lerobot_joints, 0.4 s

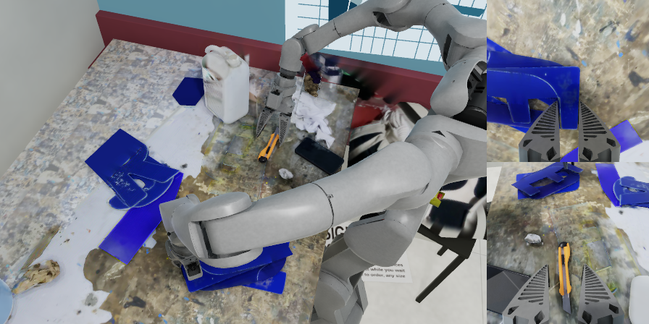R joints -4 -47 -119 -73 36 2 50, 503 -161 49, -6 43 -90, 99 15 1, 81. L joints -23 62 154 -98 91 -31 3, 438 373 33, 15 -11 -98, 55 84 -1, 48. Camera -1 708 1210, 35 -49 -79, -81 -59 1
{"right_j1.pos": -4.0, "right_j2.pos": -46.8, "right_j3.pos": -119.4, "right_j4.pos": -72.6, "right_j5.pos": 35.6, "right_j6.pos": 2.2, "right_j7.pos": 49.5, "right_grip.pos": 68, "left_j1.pos": -23.3, "left_j2.pos": 61.9, "left_j3.pos": 153.6, "left_j4.pos": -97.6, "left_j5.pos": 91.2, "left_j6.pos": -30.6, "left_j7.pos": 3.4, "left_grip.pos": 40}

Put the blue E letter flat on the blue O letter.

{"right_j1.pos": -4.1, "right_j2.pos": -46.7, "right_j3.pos": -119.4, "right_j4.pos": -72.5, "right_j5.pos": 35.7, "right_j6.pos": 2.3, "right_j7.pos": 49.4, "right_grip.pos": 69, "left_j1.pos": -22.8, "left_j2.pos": 61.6, "left_j3.pos": 153.9, "left_j4.pos": -97.1, "left_j5.pos": 91.9, "left_j6.pos": -30.8, "left_j7.pos": 3.7, "left_grip.pos": 31}
